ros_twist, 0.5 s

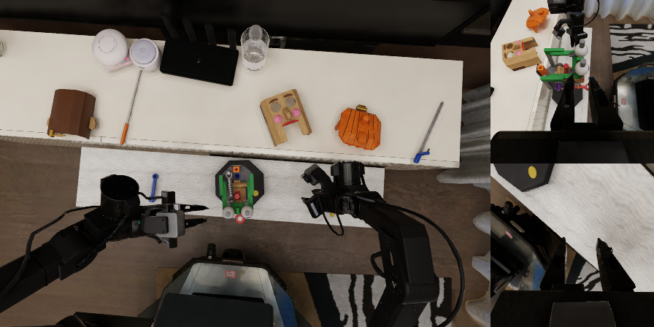R 347 -220 -12, -1 41 -91, 56 -75 -35, 35. L 304 49 238, 12 -86 -49, -99 -12 -3, 19. Camera 384 -34 870, 5 1 -100, 8 -100 -1

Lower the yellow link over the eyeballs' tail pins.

right_twist: {linear: {x: -0.030, y: -0.094, z: -0.058}, angular: {x: -0.42, y: 0.12, z: -0.54}}
right_gripper: {position: 0.029}
left_twist: {linear: {x: 0.000, y: 0.000, z: 0.000}, angular: {x: 0.00, y: 0.00, z: 0.00}}
left_gripper: {position: 0.018}
